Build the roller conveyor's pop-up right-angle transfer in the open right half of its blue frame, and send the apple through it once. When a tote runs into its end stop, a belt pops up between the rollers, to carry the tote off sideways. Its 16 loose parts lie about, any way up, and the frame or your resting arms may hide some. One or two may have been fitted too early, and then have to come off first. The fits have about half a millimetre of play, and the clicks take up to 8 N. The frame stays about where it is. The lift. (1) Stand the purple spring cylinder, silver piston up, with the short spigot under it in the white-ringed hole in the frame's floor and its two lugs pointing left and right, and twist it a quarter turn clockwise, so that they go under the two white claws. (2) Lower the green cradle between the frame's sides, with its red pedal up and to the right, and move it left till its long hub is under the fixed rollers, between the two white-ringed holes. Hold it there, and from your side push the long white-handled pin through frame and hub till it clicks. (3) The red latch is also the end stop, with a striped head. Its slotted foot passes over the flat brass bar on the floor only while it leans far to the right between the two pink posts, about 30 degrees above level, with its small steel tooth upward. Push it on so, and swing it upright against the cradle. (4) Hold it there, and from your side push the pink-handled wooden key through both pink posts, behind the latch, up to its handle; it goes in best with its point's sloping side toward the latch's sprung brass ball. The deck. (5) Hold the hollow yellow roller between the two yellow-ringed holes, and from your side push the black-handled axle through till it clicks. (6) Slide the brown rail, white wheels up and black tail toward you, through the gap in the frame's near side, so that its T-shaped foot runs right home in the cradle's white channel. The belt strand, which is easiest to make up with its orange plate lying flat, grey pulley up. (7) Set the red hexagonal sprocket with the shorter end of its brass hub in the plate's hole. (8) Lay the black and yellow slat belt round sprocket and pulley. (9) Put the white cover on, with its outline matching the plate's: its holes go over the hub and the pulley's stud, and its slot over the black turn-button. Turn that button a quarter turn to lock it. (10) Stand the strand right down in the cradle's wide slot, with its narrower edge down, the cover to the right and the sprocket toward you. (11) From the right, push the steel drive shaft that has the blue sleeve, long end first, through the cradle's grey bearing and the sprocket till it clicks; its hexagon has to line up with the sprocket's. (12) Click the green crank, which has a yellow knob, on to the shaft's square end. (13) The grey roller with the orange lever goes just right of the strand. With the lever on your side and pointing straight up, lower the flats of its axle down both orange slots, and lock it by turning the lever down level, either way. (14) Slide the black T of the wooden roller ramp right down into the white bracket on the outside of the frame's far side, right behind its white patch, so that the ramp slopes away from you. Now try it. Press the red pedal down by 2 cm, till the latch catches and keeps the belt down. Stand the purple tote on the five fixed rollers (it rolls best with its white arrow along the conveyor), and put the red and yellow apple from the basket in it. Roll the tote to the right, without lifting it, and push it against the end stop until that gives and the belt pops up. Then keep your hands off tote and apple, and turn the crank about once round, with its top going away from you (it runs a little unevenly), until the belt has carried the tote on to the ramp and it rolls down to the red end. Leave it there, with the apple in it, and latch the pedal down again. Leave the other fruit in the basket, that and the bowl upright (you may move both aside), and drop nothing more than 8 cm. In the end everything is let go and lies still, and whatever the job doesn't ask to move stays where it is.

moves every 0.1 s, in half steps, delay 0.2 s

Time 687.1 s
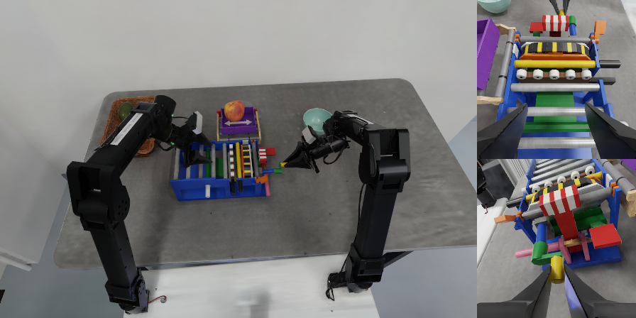C556 R537689371414547481495529595013 L479674372570572503507498400061

R501526484
R501524486497498495490
R501518486497496493490
R500512488495496493490
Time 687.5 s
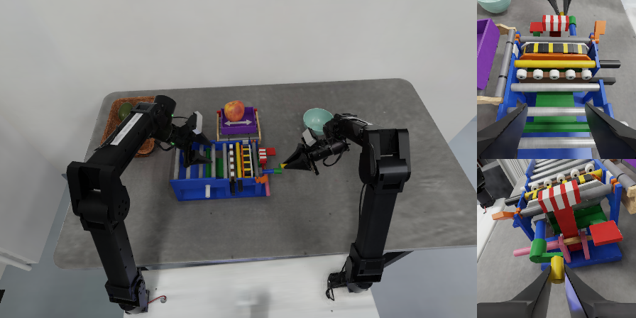C556 R537691371413546482495529596013 L479674372570572503507498400061

R500512490495496495490
R500510490497498495490
R500510490497498495490
R499510492
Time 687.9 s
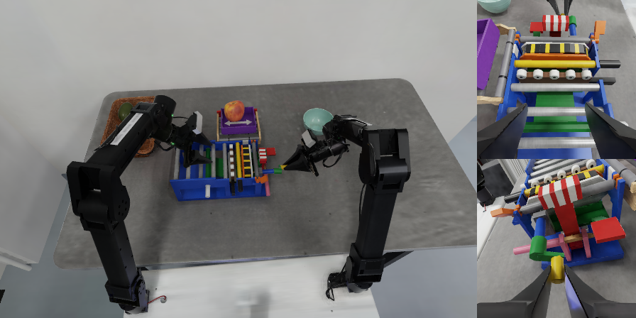C556 R537692370414547481495529596013 L479674372570572503507498400061

R499506494
R501504496
R501502496
hold
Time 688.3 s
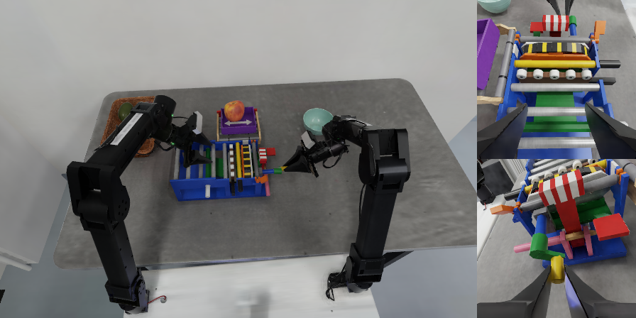C556 R537693370415548480495530595013 L479674372570572503507498400061

hold
hold
R500498502500500500516
R500498502500500500516
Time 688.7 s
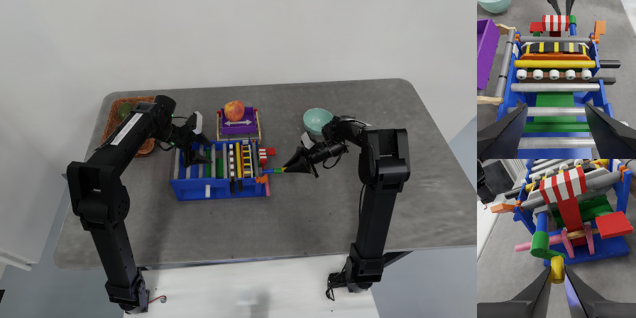C556 R537693369415549480495531595013 L479674372570572503507498400061

R500498502502500502513
R504498509
R503498509
R501498508
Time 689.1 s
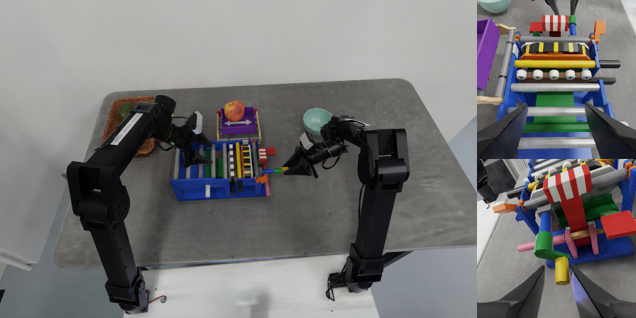C556 R537693368416549478494532595028 L479674372570572503507498400061

R499498506
R499498504
R499498504
hold
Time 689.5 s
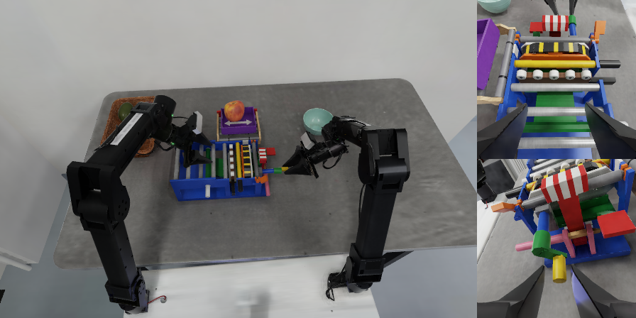C556 R537693369415549479494531595028 L479674372570572503507498400061

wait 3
R520490504
R539482507
R553478508
R552480503499498496500
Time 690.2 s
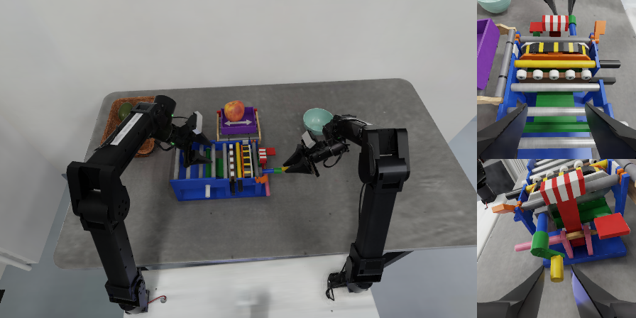C556 R539692370414548480494529595028 L479674372570572503507498400061

R518456489503492492500
R484432479506486489500
R453436467511480486500
R444454459511478482500
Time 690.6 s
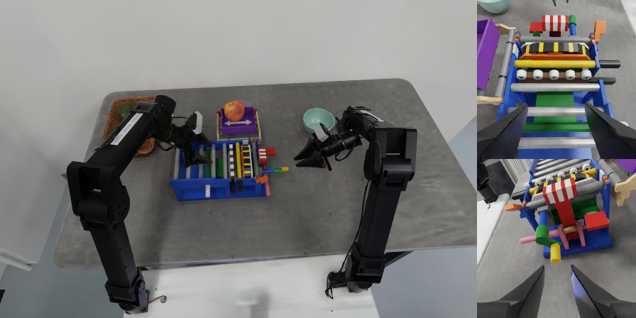C556 R545685372415549480494527596028 L479674372570572503507498400061

R453476465509482483500
R455480468513486484500
R453478465517486485500
R455478466515486484500
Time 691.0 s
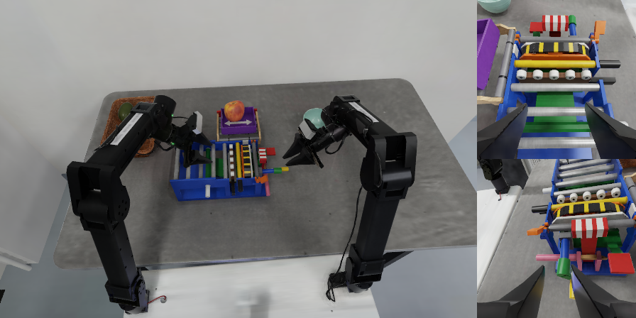C556 R535676366422557474483520596028 L479674372570572503507498400061

R459484466515488486500
R465488469514490488500
R467486472514492490500
R474490477512494492500
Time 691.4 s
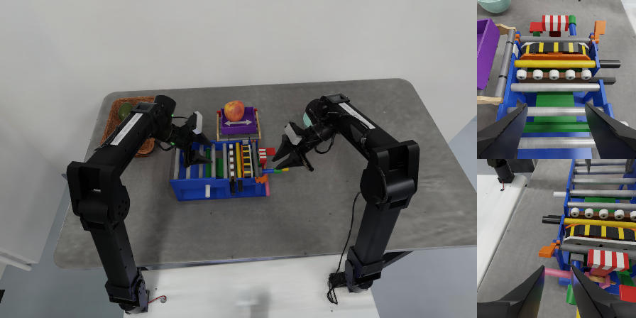C556 R526672360429565474474510596028 L479674372570572503507498400061

R484496485507498493500
R492508488505500493500
R494516491505500495500
R494518491505498495500
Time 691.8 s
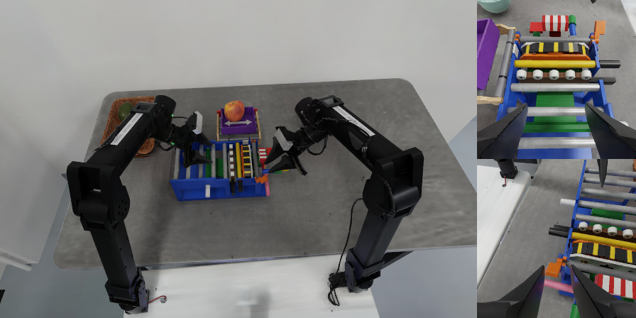C556 R521670356432569475470504595028 L479674372570572503507498400061

R495514493505500497500
R495514493505500497500
R495514495505500497500
R495514495505500497500
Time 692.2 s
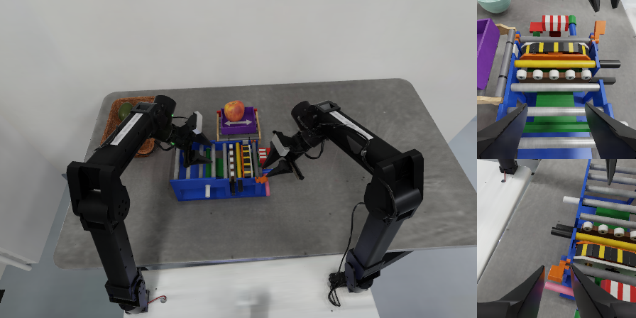C556 R519672354433570476468503595028 L479674372570572503507498400061

R499510496
R502504498
hold
hold
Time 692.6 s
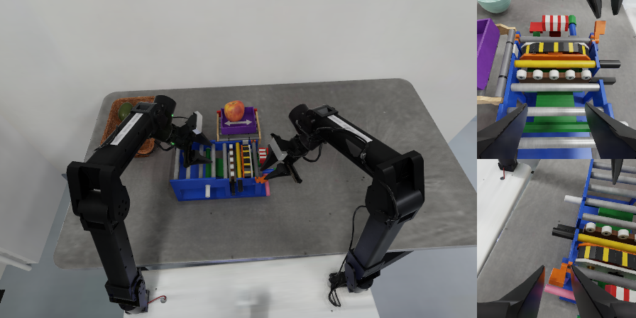C556 R518674353433570476468501595028 L479674372570572503507498400061

hold
hold
hold
hold
hold
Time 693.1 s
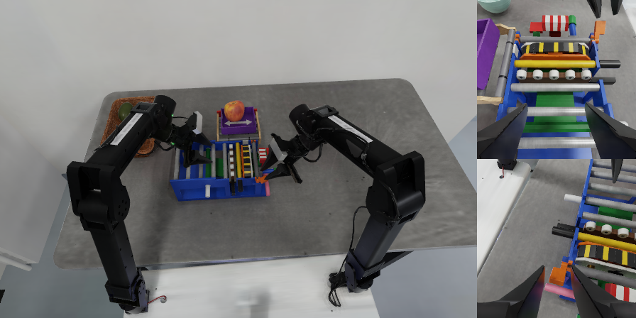C556 R519674353434571477468501595028 L479674372570572503507498400061

R500504498502500498472
R503508496506500499472
R502506498504500499485
hold
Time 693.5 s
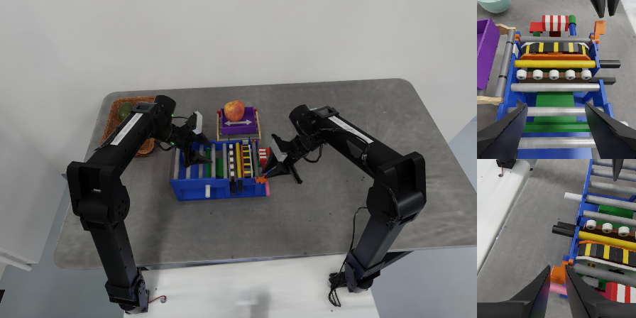C556 R519674353434572477468501595015 L479674372570572503507498400061

hold
hold
R498506502
R498512502
R500514500
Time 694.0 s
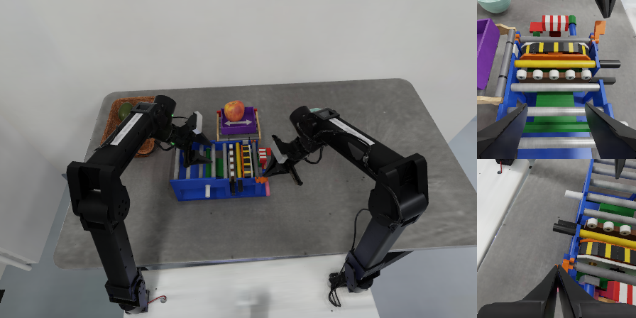C556 R519675353434572479468499595000 L479674372570572503507498400061

R500516500
R500518500
R500514500
R500514502
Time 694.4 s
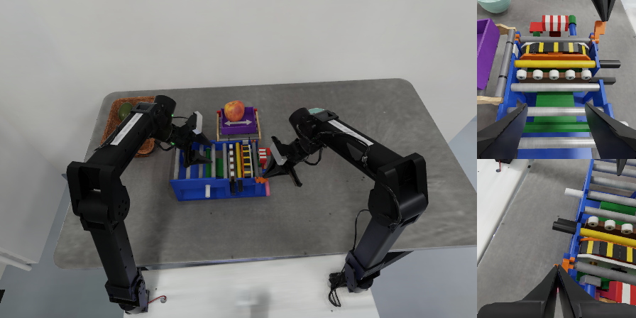C556 R519677353434572479468499595000 L479674372570572503507498400061

R500516502
R500516500
R500514500
R500516502
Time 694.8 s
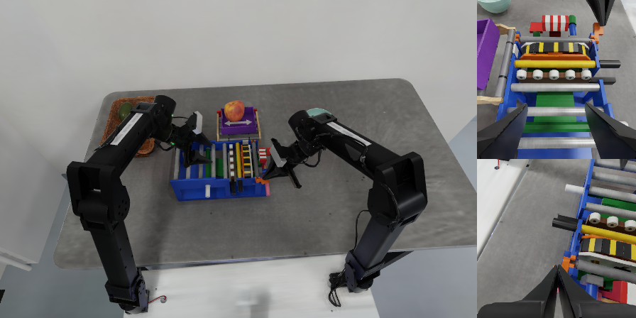C556 R519680353434572479468499595000 L479674372570572503507498400061

R500514500
R502516500
R502516500
R500514502
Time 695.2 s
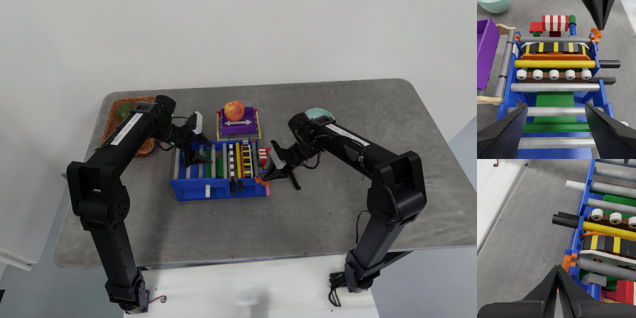C556 R519682353434572479468499595000 L479674372570572503507498400061

R500508502
R502504502
R502504500
hold
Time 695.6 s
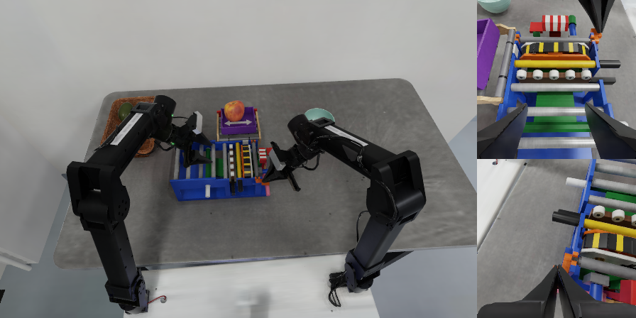C556 R519683353434572479468499595000 L479674372570572503507498400061

hold
hold
hold
hold
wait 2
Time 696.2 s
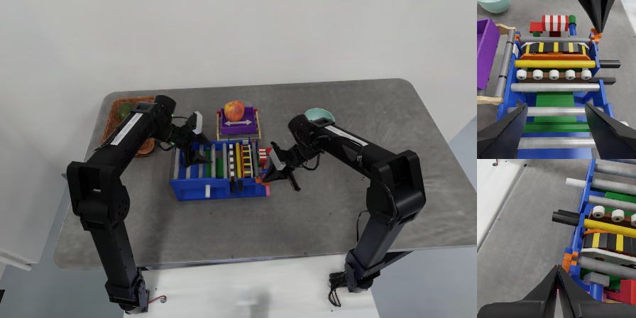C556 R519683353434572479469499595000 L479674372570572503507498400061

hold
R500478500
R500452500
R506434501
R510426500
R519440506506496503500
R524452512512494502500
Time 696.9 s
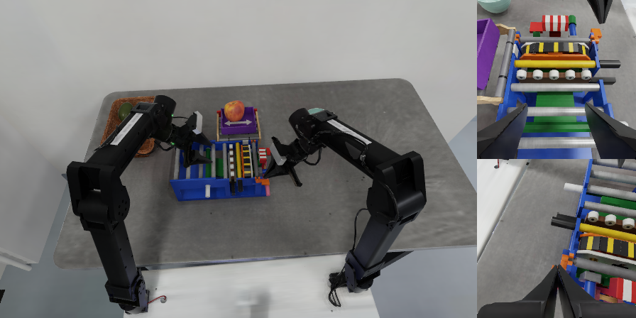C556 R520677353436574479469500595000 L479674372570572503507498400061

R520478522523488496500
R513494529534484492500
R510502536541484489500
R507502542543484489500
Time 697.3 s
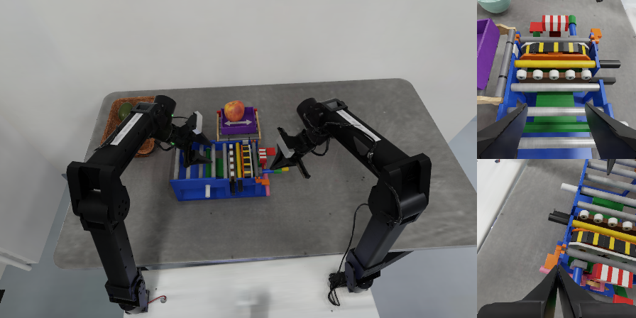C556 R525672357439577483465493593000 L479674372570572503507498400061

R508498544543484489500
R508498544543482487500
R508494546543484487500
R508492548543484485500
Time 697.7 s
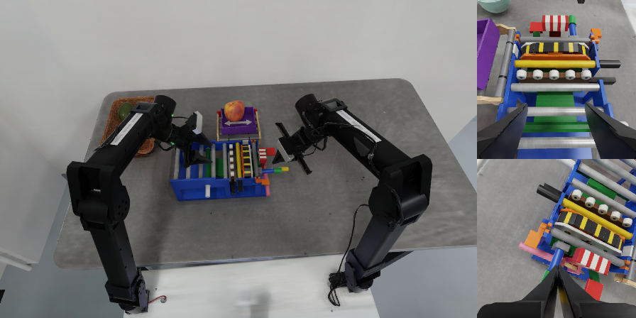C556 R527674365447585498455474585000 L479674372570572503507498400061

R507490550541484485500
R507490550542486483500
R502498557542486483500
R498504558537488484500
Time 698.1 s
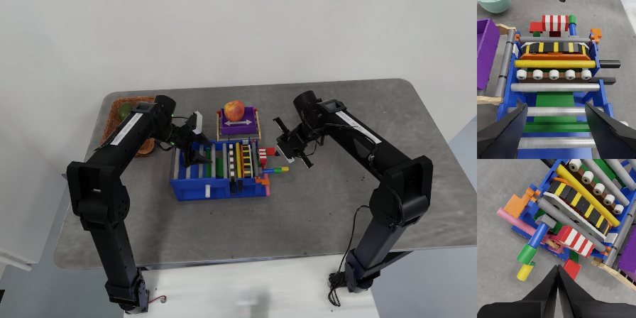C556 R530675374457589516444460572000 L479674372570572503507498400061

R494502544526490490500
R489512526515494497500
R483516515508496501500
R481518513
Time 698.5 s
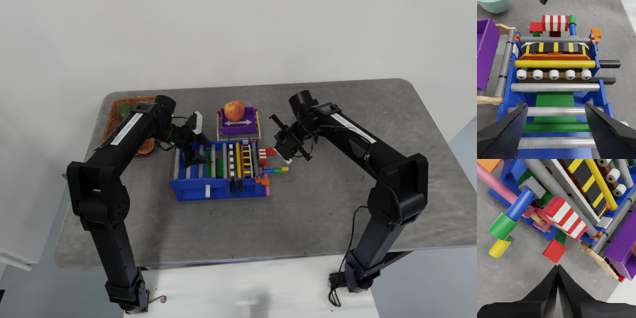C556 R531677383465589530435454560000 L479674372570572503507498400061

R484512511
R486508510
R484506507504498503500
R484506507
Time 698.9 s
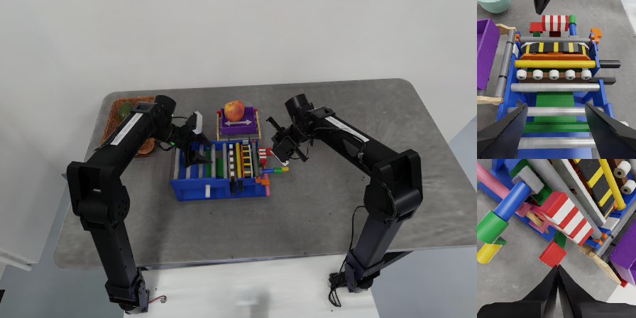C556 R529682385465588532434453559000 L479674372570572503507498400061

R487504506
R489506506
R489502504
R489496502
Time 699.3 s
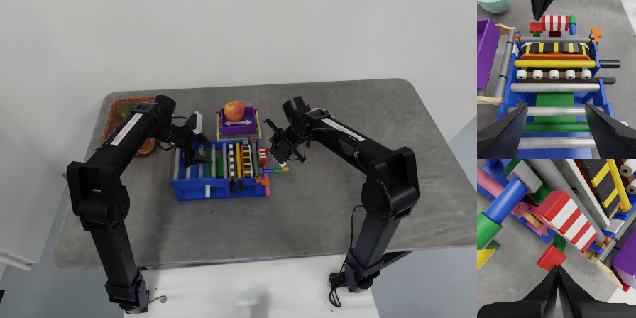C556 R528685387466588533434453558000 L479674372570572503507498400061

R492492501
R492492501
R492492501
R492492501
R492492501
R494492501
R496494501
